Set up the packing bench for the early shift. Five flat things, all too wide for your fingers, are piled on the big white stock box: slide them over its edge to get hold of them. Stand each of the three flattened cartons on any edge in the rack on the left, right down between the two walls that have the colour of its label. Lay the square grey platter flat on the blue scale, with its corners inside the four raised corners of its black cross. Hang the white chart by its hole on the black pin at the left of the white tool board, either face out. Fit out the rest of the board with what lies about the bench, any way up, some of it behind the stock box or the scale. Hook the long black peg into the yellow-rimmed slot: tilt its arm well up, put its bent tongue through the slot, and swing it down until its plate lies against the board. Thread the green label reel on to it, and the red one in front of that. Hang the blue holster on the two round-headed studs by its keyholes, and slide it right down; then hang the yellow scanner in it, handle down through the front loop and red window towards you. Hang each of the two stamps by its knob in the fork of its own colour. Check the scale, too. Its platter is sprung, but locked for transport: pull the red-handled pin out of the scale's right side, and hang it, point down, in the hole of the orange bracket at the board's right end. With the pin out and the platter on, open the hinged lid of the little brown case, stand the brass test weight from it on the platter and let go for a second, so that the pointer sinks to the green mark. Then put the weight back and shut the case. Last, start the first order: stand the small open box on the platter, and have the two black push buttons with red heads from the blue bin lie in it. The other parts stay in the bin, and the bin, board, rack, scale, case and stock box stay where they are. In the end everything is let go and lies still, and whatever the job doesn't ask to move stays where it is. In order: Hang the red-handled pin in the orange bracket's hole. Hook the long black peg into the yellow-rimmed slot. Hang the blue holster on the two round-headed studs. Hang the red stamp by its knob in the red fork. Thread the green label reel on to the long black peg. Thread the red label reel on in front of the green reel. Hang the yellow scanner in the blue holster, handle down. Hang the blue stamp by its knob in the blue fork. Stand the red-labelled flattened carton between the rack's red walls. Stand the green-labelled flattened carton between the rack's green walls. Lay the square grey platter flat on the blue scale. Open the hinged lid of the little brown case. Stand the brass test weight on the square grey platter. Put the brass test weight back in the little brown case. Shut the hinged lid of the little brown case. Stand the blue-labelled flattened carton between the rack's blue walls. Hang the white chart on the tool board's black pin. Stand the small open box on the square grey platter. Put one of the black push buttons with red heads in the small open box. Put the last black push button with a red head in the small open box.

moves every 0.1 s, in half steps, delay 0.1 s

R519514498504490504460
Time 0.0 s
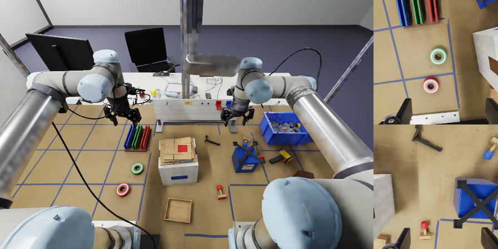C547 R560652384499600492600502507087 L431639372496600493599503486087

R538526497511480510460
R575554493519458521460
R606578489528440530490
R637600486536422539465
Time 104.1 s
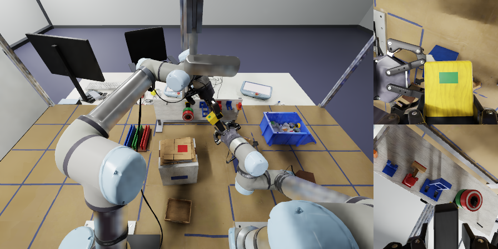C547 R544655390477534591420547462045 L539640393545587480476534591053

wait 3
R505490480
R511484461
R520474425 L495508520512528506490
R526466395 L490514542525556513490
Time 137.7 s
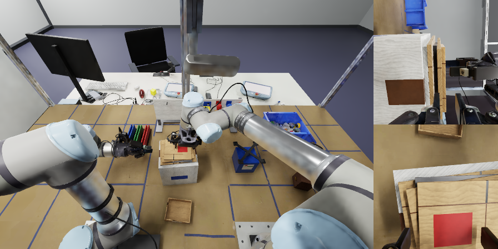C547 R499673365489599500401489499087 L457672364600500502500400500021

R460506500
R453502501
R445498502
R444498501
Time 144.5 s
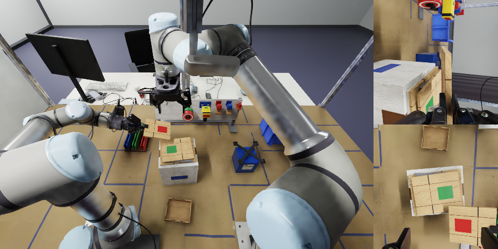C547 R488612364500600500400500499087 L450655390594534504533406506008

L407548670499508627492
L408580655502510633492
L416606630506510635492
L423622611507510632492
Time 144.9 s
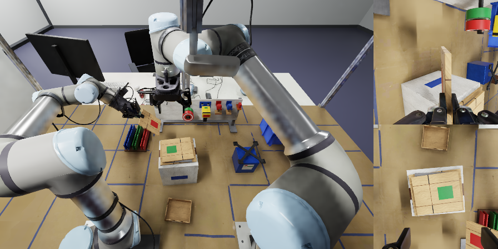C547 R488612364500600500400500499087 L439660410566575499575434504008

L435618588508510618492
L446608571508508603492
L460584552507508580492
L470562537506506559492
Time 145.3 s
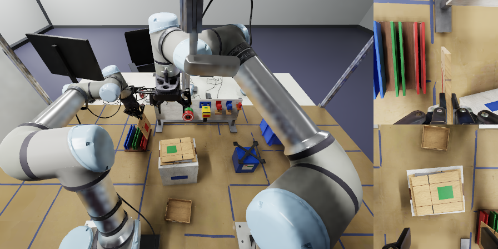C547 R488612364500600500400500499087 L431675421521598498598479499008

L481538524505504538492
L488522514503502521492
L494512508501500512492
L498508504
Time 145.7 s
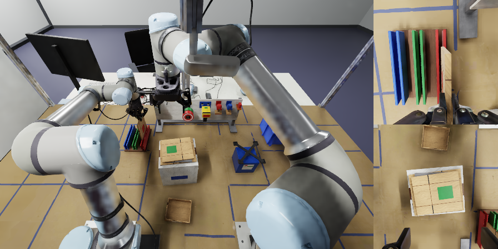C547 R488612364500600500400500499087 L428680424502600500600498497008

L499504502
hold
hold
hold
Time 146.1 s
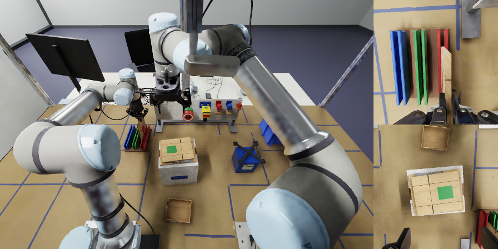C547 R488612364500600500400500499087 L428681424500600500600500497008

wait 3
L500502500504500497492
L500506500
L500510500504500496492
L499512497
L499516497
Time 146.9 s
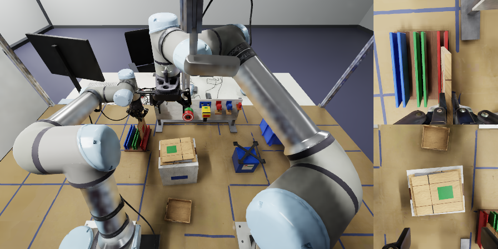C547 R488612364500600500400500499087 L428682425501600501600499497008

L499518497
L498520499
L500522500
L500524500
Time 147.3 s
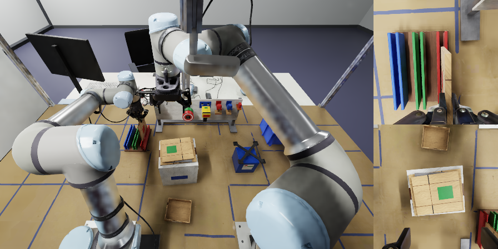C547 R488612364500600500400500499087 L428684425502600502600498497008

L500526500
L499520497
L499514497
L499510497
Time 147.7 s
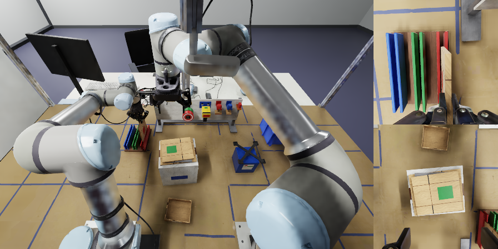C547 R488612364500600500400500499087 L428686425502600503600498497008

L499506497
L499504497
L500504500
L500502500
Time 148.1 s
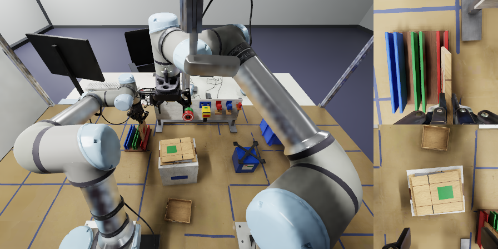C547 R488612364500600500400500499087 L428687425502600502600498497008

hold
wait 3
L500514500
L500532500
L500546500
